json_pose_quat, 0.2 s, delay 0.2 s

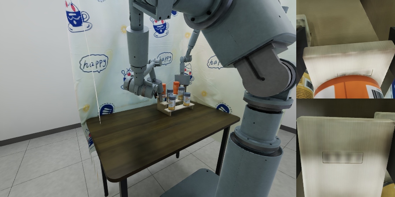R 518 -322 114, -6 -3 -100, -100 -5 6, 57. L 518 -53 113, 12 -37 -92, 99 1 12, 58. Camera -303 570 430, 81 -51 -30, -54 -84 0
{"right": {"position": [0.518, -0.322, 0.114], "rotation": [0.031, 0.723, -0.690, -0.012], "gripper": 0.057}, "left": {"position": [0.518, -0.053, 0.113], "rotation": [0.179, 0.698, 0.687, -0.091], "gripper": 0.058}}

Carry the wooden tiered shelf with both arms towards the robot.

{"right": {"position": [0.517, -0.324, 0.112], "rotation": [0.033, 0.713, -0.701, -0.009], "gripper": 0.038}, "left": {"position": [0.518, -0.054, 0.112], "rotation": [0.180, 0.699, 0.686, -0.091], "gripper": 0.038}}
